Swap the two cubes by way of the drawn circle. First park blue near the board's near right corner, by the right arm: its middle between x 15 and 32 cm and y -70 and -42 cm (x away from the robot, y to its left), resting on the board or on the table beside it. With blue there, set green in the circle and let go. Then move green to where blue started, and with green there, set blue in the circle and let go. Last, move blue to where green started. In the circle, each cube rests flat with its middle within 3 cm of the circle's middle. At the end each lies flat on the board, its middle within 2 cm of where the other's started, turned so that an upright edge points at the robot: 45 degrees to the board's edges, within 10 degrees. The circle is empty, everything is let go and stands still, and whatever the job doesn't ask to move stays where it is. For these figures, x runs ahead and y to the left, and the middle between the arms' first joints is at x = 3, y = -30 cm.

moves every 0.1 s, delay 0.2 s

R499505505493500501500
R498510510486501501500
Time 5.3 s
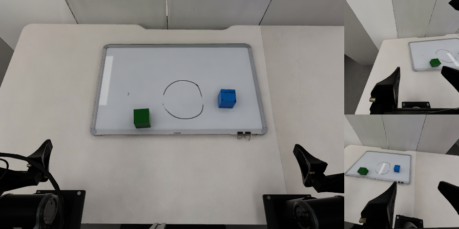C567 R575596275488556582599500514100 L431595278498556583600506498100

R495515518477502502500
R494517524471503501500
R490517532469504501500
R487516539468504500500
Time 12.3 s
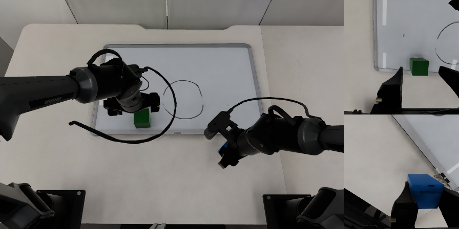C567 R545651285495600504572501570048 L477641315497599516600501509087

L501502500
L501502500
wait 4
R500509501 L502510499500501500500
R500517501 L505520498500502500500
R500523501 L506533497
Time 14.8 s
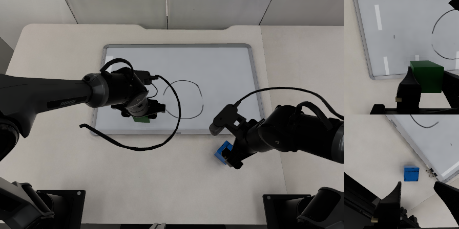C567 R547638284495600506571500571079 L482644316500598517599502487048

R499496499 L570492541499535500490
R499495500 L560509533498533501490
R499495500 L550522526498530500490
R499496500 L528527513498522500490
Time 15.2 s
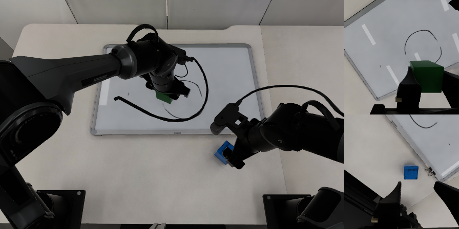C567 R547637284495600505570500571079 L503638329507598516587502451048

R498496500 L514525505498516500490
R498496500 L506512501499508499490
R499496500 L506500503501504497490
R499496500 L506493505501501497490
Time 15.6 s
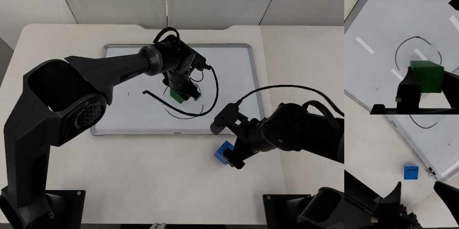C567 R547637284495600506570500571079 L512650333507599510571502429048

R499496500 L505492504501500497490
R499496500 L504493503
R499496500 L503493503
R499496500 L503493503
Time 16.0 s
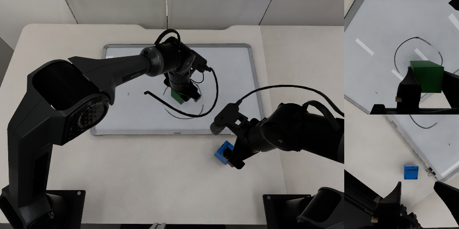C567 R547636284495600506570500571079 L513650333508599511570502429048

R500497500 L503493503
L503493503
L503493503
L503494503
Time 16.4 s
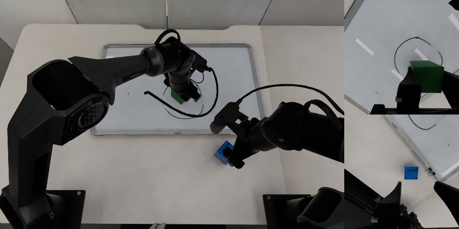C567 R546636284494600506571500571079 L513650333508599510570502429048

L502494502
L501495501
L501496501
L501496501
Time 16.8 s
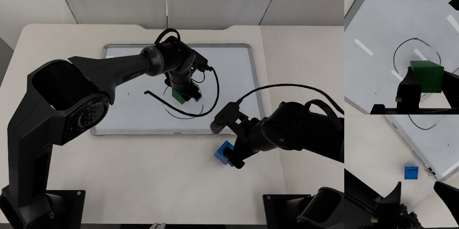C567 R546635284494600505571500571079 L513649333510599510570501429048

L501496501
L500496502
L500496502
L501497501
L501497501
L501497501
L500497501
L500497501
L501497501
L501497501
L500497501
L500506502
L501515502
L501522502
L499528500
L497525498
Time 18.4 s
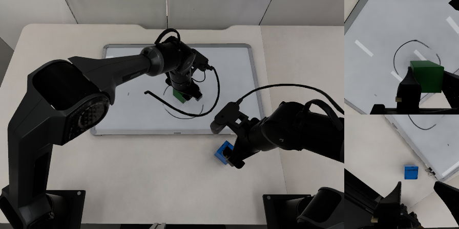C567 R546635284494600505571500571079 L514650334511599512570501429048

L497519498
L498512499499500501533
L498507499500500501533
L498503499500500501527
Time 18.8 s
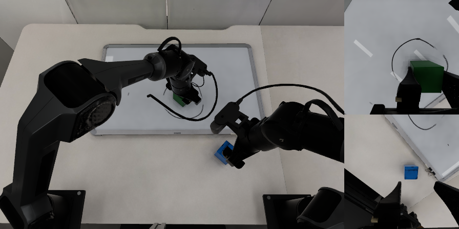C567 R546635284494600505571500571079 L514656334511599511570500429050

L498501499499499500508
L497486499
L497469498
L497446498
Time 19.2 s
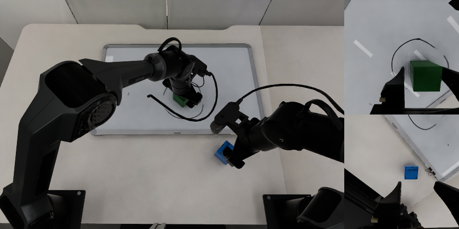C567 R546635284494600505571500571079 L515656334511599512570500429080

L497429498
R497491505500500500506 L482431493
R494482509500500500506 L465439487
R481482527 L442466481498500502500
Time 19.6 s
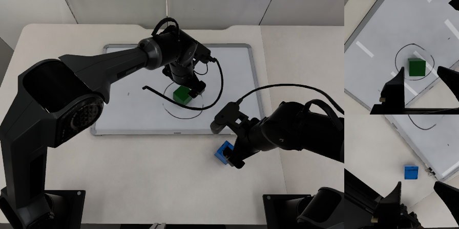C567 R546635284494600505571500571081 L515638335512598513571500429080

R472488542 L427488476498500503500
R464496554500500500500 L420502474498501503500
R460502559 L422504476
R459505561500500500500 L424503477
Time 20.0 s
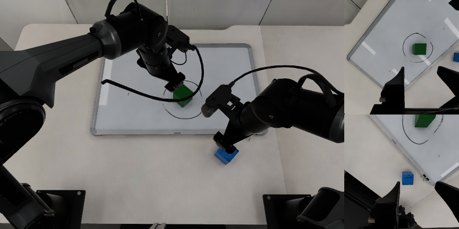C567 R537629297493600507571500571085 L492625328511599511571501430080

R459506561 L424502477
R460506561500500500500 L438515480
R461507560 L451528484
R469520548499500500500 L473533490
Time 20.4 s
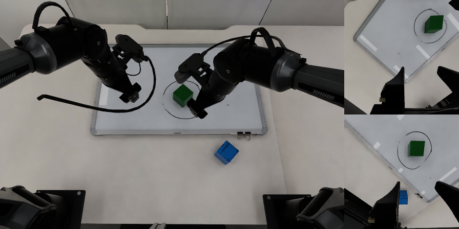C567 R524629316492599508571500571085 L469625323511599511571500429080

R478533535 L488530494
R489536518 L497519498
R495533508499500500500 L499512498
R498520505 L499508497
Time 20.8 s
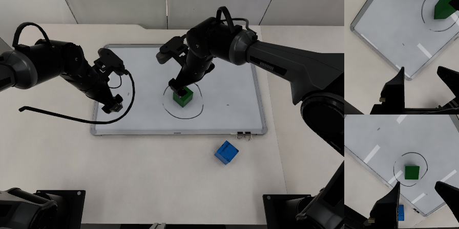C567 R515635331492599507571501571085 L460633320512599512570501429080

R499511504 L499507496
R500508502 L499507495
R501508501 L499507495
R501508500 L499507495
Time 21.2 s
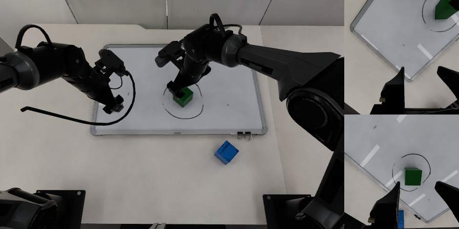C567 R513640333492599507571501571085 L460634320512598513570501429080

R501508500 L499507495
R501508500 L499507495
R501508500 L499506496
R501507500 L499503498
R501506500
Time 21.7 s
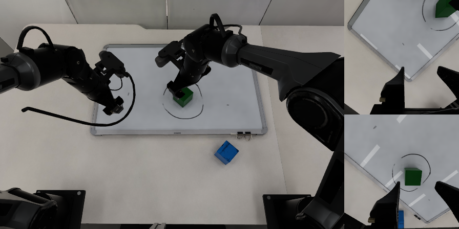C567 R513640333492599507571501571085 L460635320512599512570500429080

R501504500
R500503500
R501503500
R500502500
